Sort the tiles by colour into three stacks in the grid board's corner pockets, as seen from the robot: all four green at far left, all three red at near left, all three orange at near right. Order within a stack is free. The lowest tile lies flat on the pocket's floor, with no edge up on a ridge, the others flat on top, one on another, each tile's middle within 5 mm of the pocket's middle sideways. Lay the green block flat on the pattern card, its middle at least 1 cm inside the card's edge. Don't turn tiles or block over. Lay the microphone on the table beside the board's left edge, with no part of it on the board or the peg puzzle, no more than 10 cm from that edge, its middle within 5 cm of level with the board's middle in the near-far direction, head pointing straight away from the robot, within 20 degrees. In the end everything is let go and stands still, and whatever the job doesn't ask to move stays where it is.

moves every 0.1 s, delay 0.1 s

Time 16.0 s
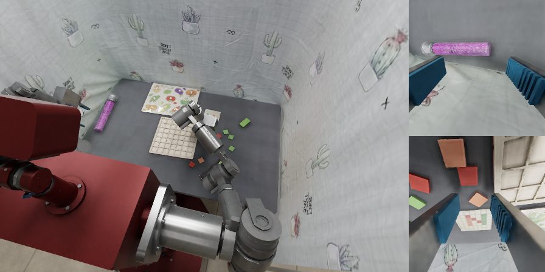C560 R499719390512594531406500535037e519662311 L361692387507594532481533407074e385667333

R502504498
R501503498
R501503499
R501502499
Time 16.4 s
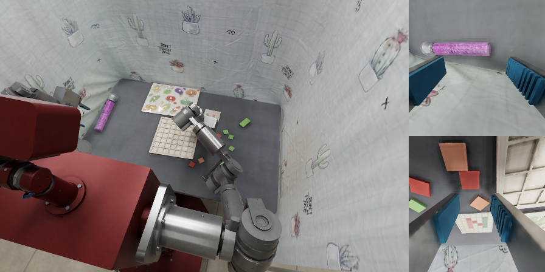C560 R499720390512594531406500534037e522661311 L361692387507594532481533407074e385667333

hold
hold
hold
R501504498
R501507496500498500500
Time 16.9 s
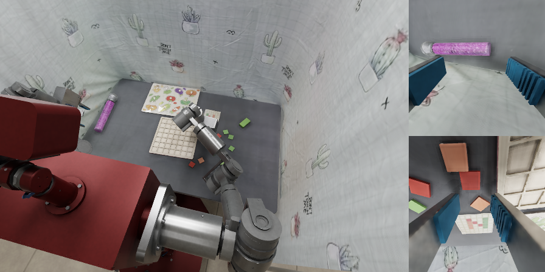C560 R500721389512594532406500534037e522662311 L361692387507594532481533407074e385667333

R501508496
R502507496
R501505497
R501504498
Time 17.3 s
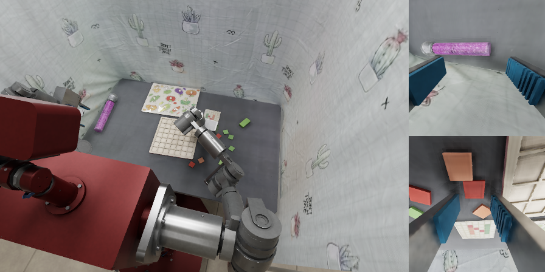C560 R500724388511594532406500533037e523664309 L361692387507594532481533407074e385667333

R501504499e506498502
R501505500e507497502
R501504499500500499476
R501500500500500500476
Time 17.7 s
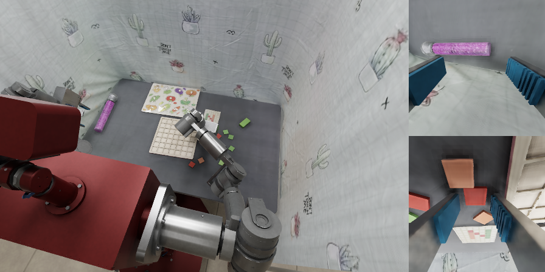C560 R500726387511594532405500533030e525664309 L361692387507594532481533407074e385667333

R501500500500500500492
R500500500500500500492
R499500500500500500492
R498495500
R497490500
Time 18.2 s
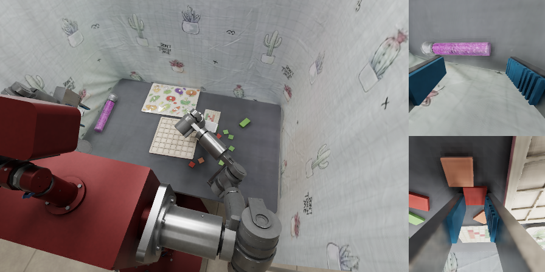C560 R501726387512594532406501533023e525664309 L361692387507594532481533407074e385667333

R510485499500502500490
R522481497500504500490
R526482496500505500490
R526485496500505500490
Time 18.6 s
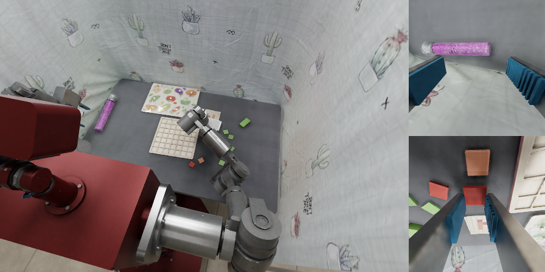C560 R506719386513594531407501536023e528663310 L361692387507594532481533407074e385667333

R519490497500505500490
R514495497500505500490
R507498498
R506500499500503500490
